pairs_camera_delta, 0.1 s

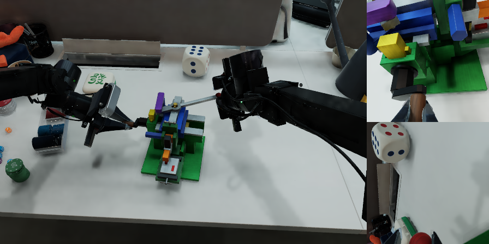R 88 -69 713, -26 -13 96, 20 96 18, 29. L -139 6 704, 86 34 37, -15 88 -46, 14. Camera 616, 0 -68 -73

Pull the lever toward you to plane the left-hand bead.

R: position x=+0 y=+0 z=+0 grip=+1 | L: position x=-1 y=+1 z=+2 rotation rx=-0.1 ry=-0.2 rz=+0.3 grip=-14
